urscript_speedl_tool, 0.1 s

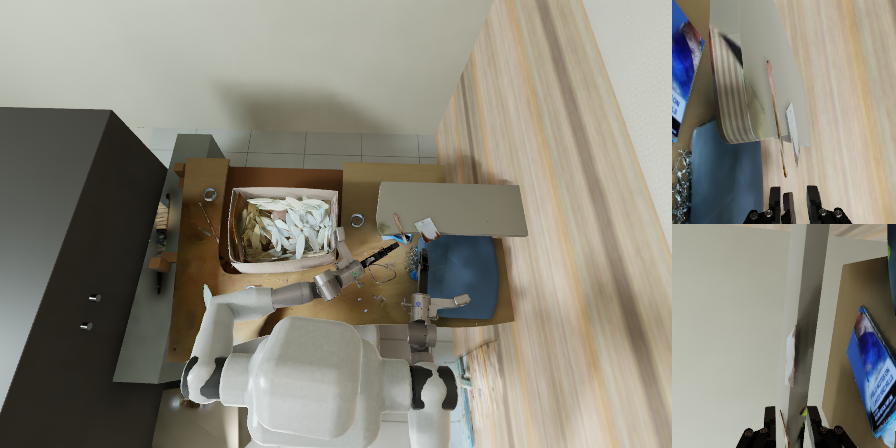R 280 1037 300, 12 2 99, 8 100 -2, 25. L 183 1029 323, 84 12 52, 19 -98 -7, 21. Camera 1204, -1 93 37, 100 1 0

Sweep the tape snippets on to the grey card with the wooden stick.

speedl(in_tool([-0.001, -0.004, 0.013, 0.00, 0.00, 0.00]), a=5) # right
rq_move(168) # right
speedl(in_tool([-0.005, -0.014, 0.017, -0.06, 0.10, -0.11]), a=5) # left
rq_move(183) # left
